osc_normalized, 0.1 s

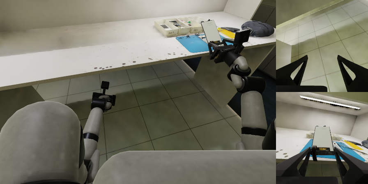R 626 -311 60, 96 23 16, 21 -97 13, 70. L 598 275 -290, 75 13 -64, -1 -98 -20, 89. Base. Camera 63 62 318, 69 0 -72, 0 -100 0

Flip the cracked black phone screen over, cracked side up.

[0.005, 0.012, -0.016, -0.292, -0.063, -0.049, -0.32, 0.000, 0.000, 0.000, 0.000, 0.000, 0.000, -0.98, 0.000, 0.000, 0.000]
